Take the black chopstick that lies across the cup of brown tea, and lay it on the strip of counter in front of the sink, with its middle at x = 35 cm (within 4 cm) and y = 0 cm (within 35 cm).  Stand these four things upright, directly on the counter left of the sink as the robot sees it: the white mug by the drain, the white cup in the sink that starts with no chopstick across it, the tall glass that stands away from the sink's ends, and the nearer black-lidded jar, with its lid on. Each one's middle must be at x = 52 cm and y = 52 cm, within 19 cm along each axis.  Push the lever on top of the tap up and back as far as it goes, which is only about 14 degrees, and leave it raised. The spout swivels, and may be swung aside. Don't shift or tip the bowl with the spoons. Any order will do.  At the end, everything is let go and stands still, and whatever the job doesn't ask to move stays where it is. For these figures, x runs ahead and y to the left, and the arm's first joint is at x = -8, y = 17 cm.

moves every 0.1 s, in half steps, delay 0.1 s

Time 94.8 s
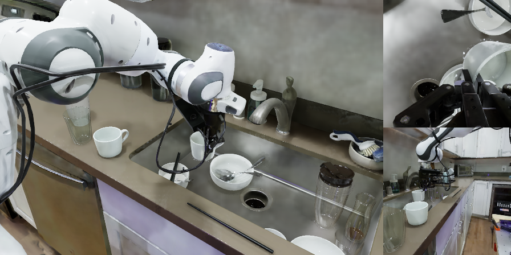C532 R514647455495599509459490591008e442539366

R407450525
R407450525
R407452525
R407452525499500504493
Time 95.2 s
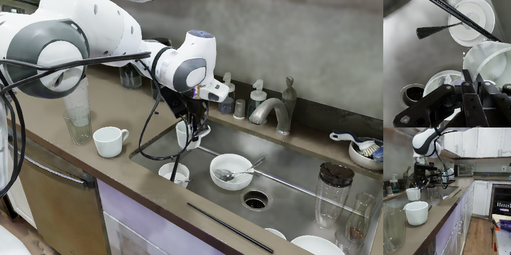C532 R503641462496599510459489591008e437536364

R407454525
R407456525
R407458525
R408460527499500502493
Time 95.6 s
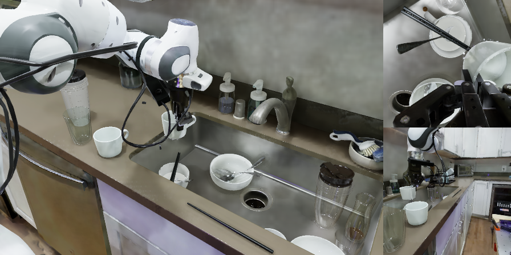C532 R490635468495599510459489591008e434535364

R408464527
R408468529
R408472527
R406482528
